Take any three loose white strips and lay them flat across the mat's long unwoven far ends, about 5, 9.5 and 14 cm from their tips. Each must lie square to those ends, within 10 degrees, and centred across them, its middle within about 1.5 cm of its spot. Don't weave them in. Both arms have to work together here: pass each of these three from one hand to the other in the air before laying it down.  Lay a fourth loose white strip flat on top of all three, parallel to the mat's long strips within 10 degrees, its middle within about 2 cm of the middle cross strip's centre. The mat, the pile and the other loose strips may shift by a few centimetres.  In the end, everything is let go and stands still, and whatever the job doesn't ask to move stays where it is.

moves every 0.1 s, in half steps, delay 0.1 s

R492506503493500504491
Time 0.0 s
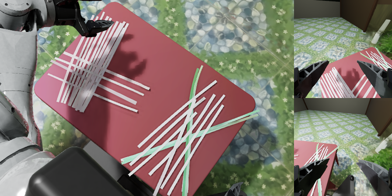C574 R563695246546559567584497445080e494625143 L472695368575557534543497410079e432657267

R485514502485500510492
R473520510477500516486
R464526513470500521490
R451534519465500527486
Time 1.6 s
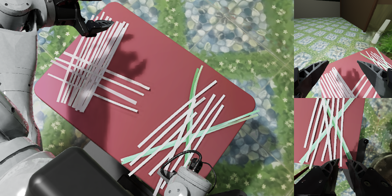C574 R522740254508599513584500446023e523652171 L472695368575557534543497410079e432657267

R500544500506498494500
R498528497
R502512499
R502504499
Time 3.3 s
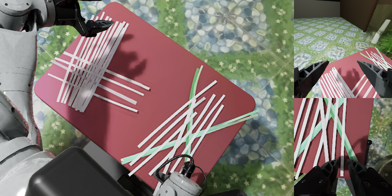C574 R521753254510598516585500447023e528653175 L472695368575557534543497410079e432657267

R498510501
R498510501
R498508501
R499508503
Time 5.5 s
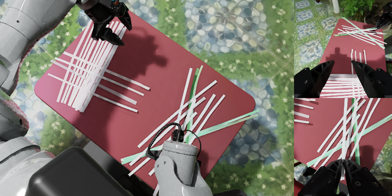C574 R516741275502598518598501482007e534655192 L486712355545586477455499411046e420643301

R496484618502446496495 L533536477515554521493e524476551
R497486613501450494495 L532538475517554520490e521476546
R497486608503452493495 L525542475519556519493
R501490589504462495495 L527544476518552514490
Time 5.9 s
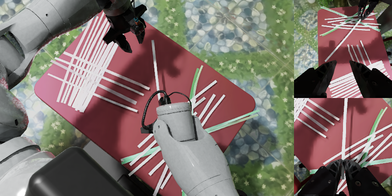C574 R512739296495598518598502518007e545649217 L491719350522594474425500434033e426640309

R505492572502470496495e517440600 L532542475518548510493
R504496545500480496495e511452571 L527538479516538507500e523494514
R510492531501486494495 L522536482513530506500e517492516
R503496512 L506528491509520506500
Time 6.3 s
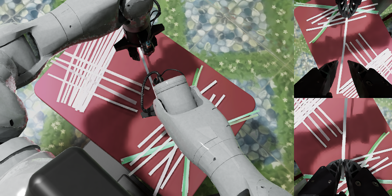C574 R511737308493598518593500536007e548640235 L497727346509598481408501460026e431640311

R502500503 L502522496504510502500
L502512499
Re505490508 L502504499
Re505490508
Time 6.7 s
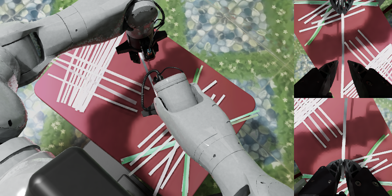C574 R511737309492598517593501538007e548638236 L497731346506598484406500466025e433640312

R504500502
hold
hold
hold
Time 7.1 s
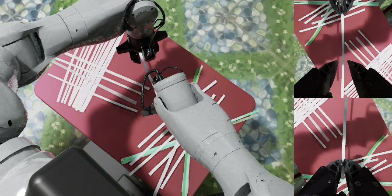C574 R512737310493598518592500538007e549637237 L498731346506598484406500466025e433640312

hold
hold
hold
hold
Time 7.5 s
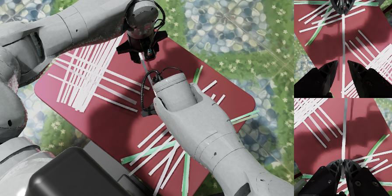C574 R511737309493598518592500538007e549637237 L498731346506598484406500466025e433640312

L497514499500500500495
L497526499500500500495
L495532496
L496530498
Re510482515 L497520499
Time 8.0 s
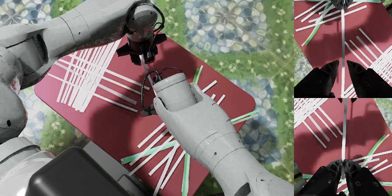C574 R511737309493598518592500538007e549637238 L497736345506598484406501466021e435641311

Re511480517 L500512500
R509498504 L501506502500500500480
L500502500500500500480
R498500497 L500500500500500500492
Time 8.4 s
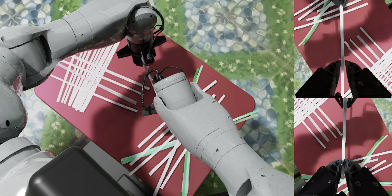C574 R512737310493598518592499539007e550635239 L497738345506598484406500466008e436642311

L500500500500500500495
L498500501500500500495
L498500501500500500495
R500500500500500500515
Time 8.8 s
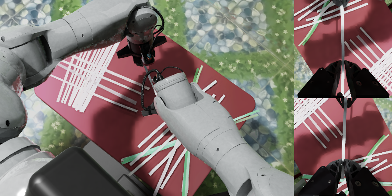C574 R511737310492598518592500538007e550635240 L497738345506598484406500467006e436642311

R500498500500500500515
R500496500500500500511
R500492500e509484511 Le498492508
R504482488500504500500e526482500 L491500512500498500495e498490513
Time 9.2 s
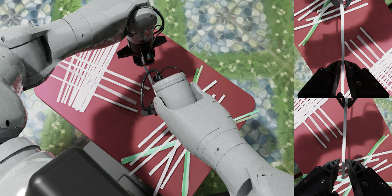C574 R511737309492598518593501538019e551634239 L497738345506598484406501467006e436641311

R514470482502504496500 L482500528501496502495
R516468454503518501500 L464502541502486499495
R518468435505534504500 L449502546501480497495
R516486419505546504500e543524410 L423506550502470496495
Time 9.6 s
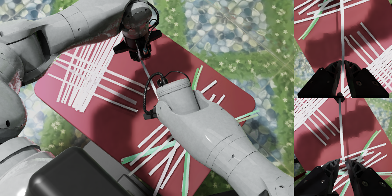C574 R515731304496598520596498529019e557634234 L493738351508599485408501461006e434640313

R510498418506552506500e529524414 L413510545503462493495
R513510419507550503500 L404512539503458493495
R514520421504552502500 L405512533504456495495
R511528423504554502500 L406514528504456495495
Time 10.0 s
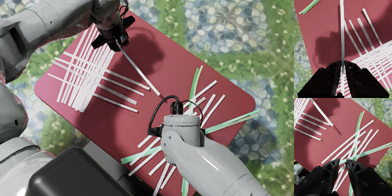C574 R519731289503597526600499492019e563639216 L476740360516598491422506438006e423637311

R510532425506554501500 L406514523504456495495
R508542426504550500500 L409516521505458497495
R508550434504546500500e464530435 L415518518505460497495
R506556449503534501500e462526453 L432520512503466498495
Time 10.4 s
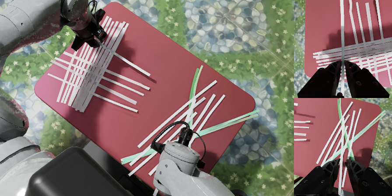C574 R522737276514595528590500457019e559644203 L459743366521598500444512418006e413635307

R504560457498526501500 L441520508502472499495
R503542479498514501500 L468516506502484499495
R500524496 L482514502502492499495e505510490
R499510503 L497508499e506510491
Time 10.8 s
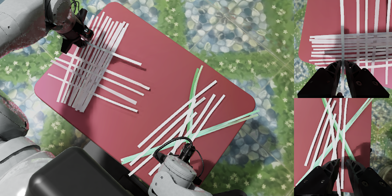C574 R523747269517595525583500444019e554648197 L449746368521598505457514411007e410635305

R499504503 L501504497
hold
hold
hold
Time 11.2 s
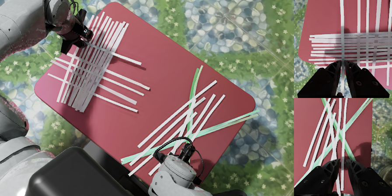C574 R523748269517595525583500444019e554648198 L449747368522597506458515410007e411637304

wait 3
R500514500 L501514497
R500526500 L500528496
R501532497 L501532497
R500532496 L500530500
R500524496 L499520503
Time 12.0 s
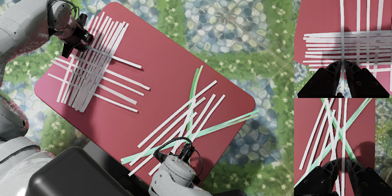C574 R523752270517595526582500443019e552649199 L448752367522597505459514410007e414639304

R500516496 L499512503
R499508498499500498481 L500506504500500500516
R499502498499500498481 L502504503500500500516
R497500499500500500492 L502498503500500500512
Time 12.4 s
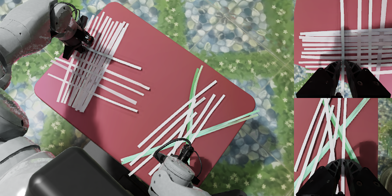C574 R523755269518595525582500443008e551650200 L448755367522598505459514410014e417640304

R499500498500500500494 L502494503
R499484498500498500494 L503478501
R499466498500498500494 L503464501500502500500
R494446520500486500494 L520442495501512502500
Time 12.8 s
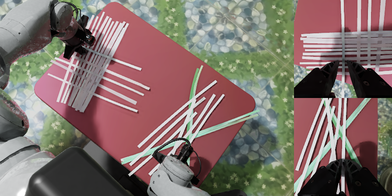C574 R523753269518595526583500444007e551649200 L449752366522598505459513410020e415639304

R490434541500474500494 L538430488498520501500
R485442571502460499494e517488532 L565428476496530500500
R484458583502450499494e511490548 L578434470497536502500
R479472591503448501494 L595446464498542504500
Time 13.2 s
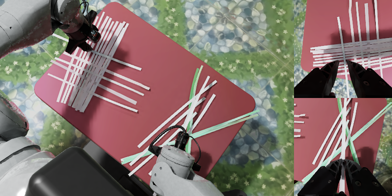C574 R519743278511595528593500464007e555647204 L458740362520598499445510417020e410635305

R484478592502448499494 L600454464496544505500
R485484589501448497494 L604464463495546503500
R484484592502448496494 L608470461497546502500
R486488587502450496494 L603480462498544504500e568522514
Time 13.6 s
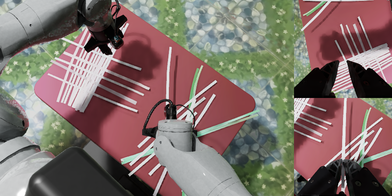C574 R514739295499595531600501501007e556643218 L476732354515598489422505438020e416636309

R489490580501454497494 L600486464498542504500e575522515
R496492566501464497494 L581494471498532504500
R499492555502470496494 L561500481499526506500
R500496533501480497494 L534506491499516503500
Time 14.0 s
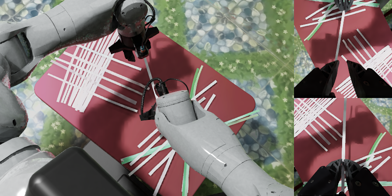C574 R510737309490595530595501531007e554637234 L494730346508598484408501460020e428639311

R501496521501488497494 L521508496500508500500
R504498510 L504506502
R504500502 Le501492509
R503500501 Le498492508
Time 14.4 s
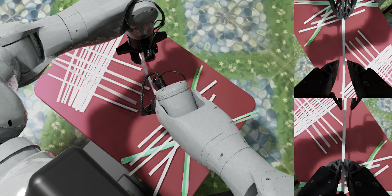C574 R509737313488595529593500538007e553634238 L498731345506598483406500466020e433640312

L496498505
L498498504
L498498504
L498498504
hold
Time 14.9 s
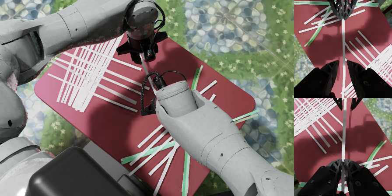C574 R510737313488595529593500538007e553634238 L498731345506598483406500466020e433639313

hold
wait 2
L498512501
L497526499500496500500
L498532497
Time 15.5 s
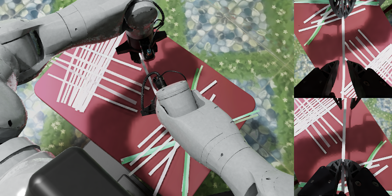C574 R510737313489595529593500538007e553634238 L497732346506599484406500465020e433639313

L499532494
L499524494
L500516496
L503506498500500500480
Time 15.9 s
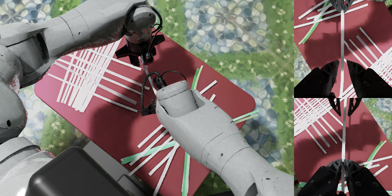C574 R510737313489595529593500538007e553634238 L496738345506599484407500464020e435641312

Re503492508 L503502498500500500480
Re503492508 L505500497500500500491
L503502498500500500495
L503502498500500500495
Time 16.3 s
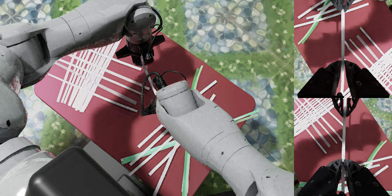C574 R510737313488595529592500538007e553633239 L496738345506599484407500464007e435641312

L503500498500500500495
R501498502500502500514 L502500499
R500498500500500500514
R498494501500500500511
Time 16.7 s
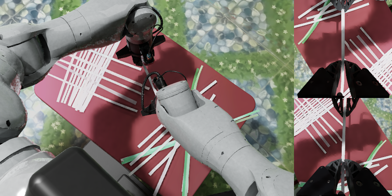C574 R510737313489595529593499538013e553633239 L497738345506599484407500464007e435641312

R497492499
R502482485498502501500 L489500516501498497495
R511470472498506501500 L479500534501496497495e492486514
R514468439494520499500 L447502559503482493495e468482513
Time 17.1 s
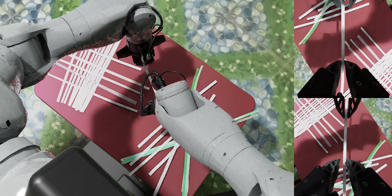C574 R510734311489595529593500537019e555633237 L496738346507598484407501464007e434640312

R511470411491532496500 L426504574507472489495
R496490380487544501500e522536414 L398508578511460484495
R493506368483554503500e507540409 L388510577515452479495
R494524365480556503500 L377514572518448479495
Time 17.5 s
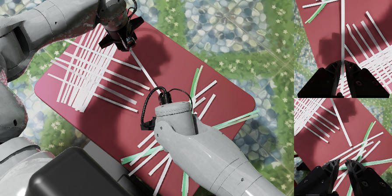C574 R513730294499597524599498511019e561638223 L483739361521597494418514444007e424637312

R490532370482558504500 L379516563519448481495
R489546380483554506500 L386518555520450483495
R490556386483550506500 L390518550519452486495
R495560416486536504500 L408520538515462490495
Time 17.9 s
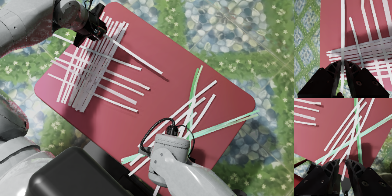C574 R512737270504599513596500472019e558645208 L462742374534592518446535423007e410635306

R496560441490524504500e471520461 L426520529515470493495e489516467
R499544472497512502500e477516479 L457518518510480496495e500518477
R498530482497506502500 L474518504503488498495
R500514493 L490506506
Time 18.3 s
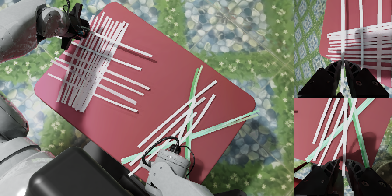C574 R511747260503600507591500458019e554648201 L449746379533589531462543418007e407636301

L496502505
L500498504
hold
hold
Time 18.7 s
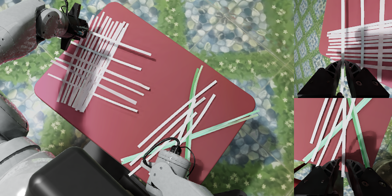C574 R512748260503600507590500457019e554648201 L449746380533589532464544418007e408637301

hold
R501514502 L498512501
R501526502 L498526501
R502532499 L497532499
R501532497 L497532499
R501524497 L498522501
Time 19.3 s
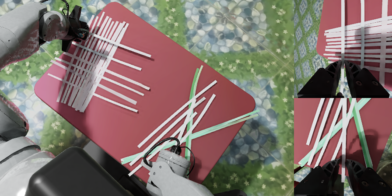C574 R512752261503600507590500457019e552649202 L448751380534588533464544418007e412639301

R501516497 L499514498
R499508498499500498481 L500506500500498500516
R499502498499500498481 L499506498500498500516
R499500498500498500492 L500502500500500500512
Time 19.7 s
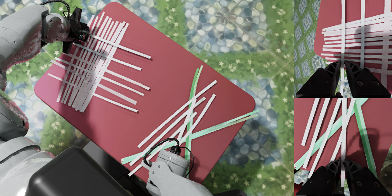C574 R512755261503600507590500457009e551650203 L448753380533588533464544418014e414640302

R500500496500498500493 L500498500
R501484497500500500493 L503478498
R502468499500500500493 L504462495498502501500
R502450518500490500493 L520442483495512503500
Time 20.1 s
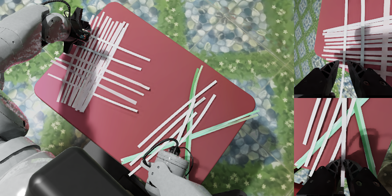C574 R511753260503600507590500457009e551649203 L449751379533589532464544417021e412639301

R503438536500480500493 L539430471492520505500
R506442570502468499493e509490537 L567428456486528508500
R508456589502458499493e503490557 L580436443483534511500
R506468600503456501493 L594448435481540512500
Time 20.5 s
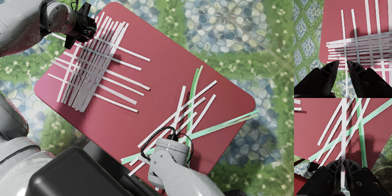C574 R511743268502600506597500474009e554647208 L458739372532593520450534420021e405633302

R508476601502454499493 L596456435482542513500
R511484597502454496493 L599464436483542515500e545518524
R511486597503454498493 L602470437484542517500e563528522
R512488591501456497493e498440607 L604480436485538514500
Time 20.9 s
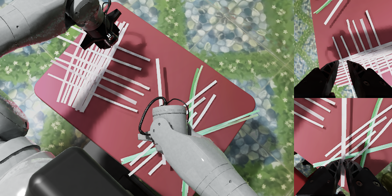C574 R511739287498600507600501507009e553642224 L475731358523597498426516435021e411634307

R514490588501458497493e490432610 L598484441488538515500
R519490576503464493493 L576494452491532515500
R522492557501472494493 L561502462493524511500
R509496534501482497493 L534508479497514507500
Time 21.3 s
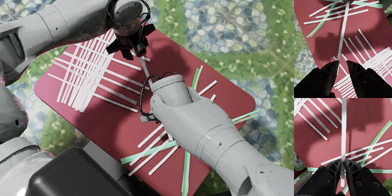C574 R512738302496600507594501534009e550632242 L492729347511598486411503454021e425638311

R512496523500490496493e490466537 L519510488498508504500
R505498508e496476524 L504508495
R510496508 L501502497
R507498503 Le497494507
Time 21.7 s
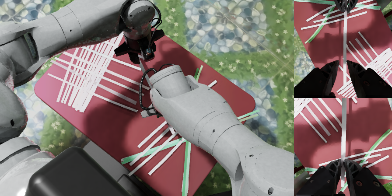C574 R512737306497600506592501540009e548628248 L496730345508598484409500459021e430640311

R504500500
hold
hold
hold
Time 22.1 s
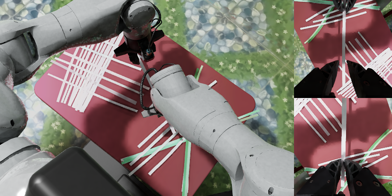C574 R513737306497600506592500540009e548627248 L496730345507598484409500459021e430639312

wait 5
L500514500
L500526500500498500500
L498532497
Re501484513 L500530496
Re501480516 L499522498
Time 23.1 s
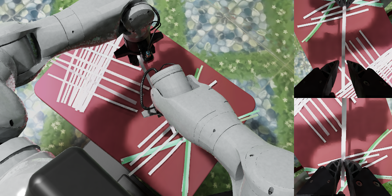C574 R513737306497600506592501539009e548627248 L496735345507598484409500458021e431640312

R503498505 L499516498
L502508499500500500480
L501504497500500500480
L502500499500500500491
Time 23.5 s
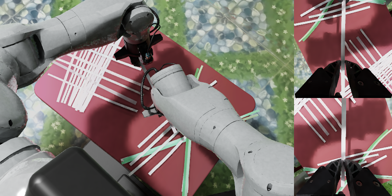C574 R513737306498600506592500540009e548625250 L495737345507598484409500458010e433641311

L502500499500500500493
L501502497500500500493
L501502497500500500493
R500500500500500500514
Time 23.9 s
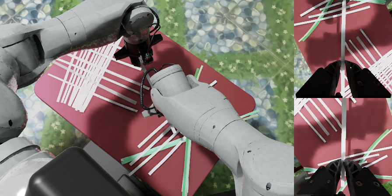C574 R513737306497600506592500540009e548625250 L495737345507598484409500458009e433641311

R500498500500500500513
R501494502500500500510
R503492501e505480511
R508482490503502501500e525472506 L491500515502498499493e496490512
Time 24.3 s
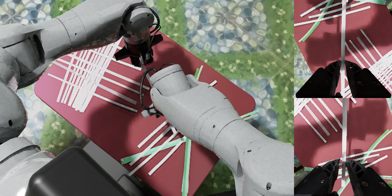C574 R512737306497600506592501539019e549624250 L495737345507598484409500458009e433640311

R518472484 L482500532e495486515
R534462464508506502507 L455502561504488495493
R546454453512514504507 L445502574507480489493
R562450438516520507508 L419506586510472486493
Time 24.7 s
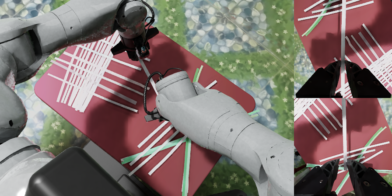C574 R516731301497599511593499536024e559619246 L492737352513598487412505454009e430638313

R569450433521524508505 L412510585511468484493
R578456428526528507506 L404512584514462482493
R579458427528528506500 L404512584516460481493
R579464423526530505506 L399514580517460482493
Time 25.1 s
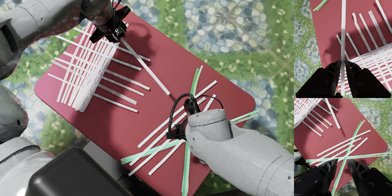C574 R530721289495596529598499520032e578614226 L476739370528596501427522436009e420636312

R582466423526530505505 L399516580520458483493
R577472426525530503506e525484355 L402518573522460486493
R576476429524530501500e509488360 L409520566520462487493
R557482441519524500500 L427520553515468490493e510518486
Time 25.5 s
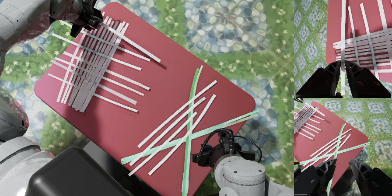C574 R546714276501587549600499499038e586609200 L458742386536590525451541424009e415635309

R545486451514520500500 L442522539512474493493e520520490
R528492469510512501500 L468516525508484495493
R517498475504508500500 L481514514504492500493
R507498489 L495506508
